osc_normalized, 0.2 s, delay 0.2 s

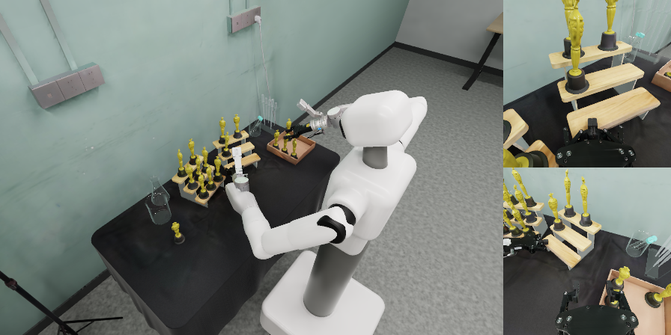R 483 -304 199, 78 34 -52, 40 -92 -1, 48. L 627 -50 71, 71 -60 -37, -64 -77 0, 0. Camera -118 752 1115, 45 -57 -69, -78 -62 0

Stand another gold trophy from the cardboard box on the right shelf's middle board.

[-0.095, -0.115, -0.054, 0.006, -0.004, -0.010, -0.37, 0.000, 0.000, 0.000, 0.000, 0.000, 0.000, 1.00]
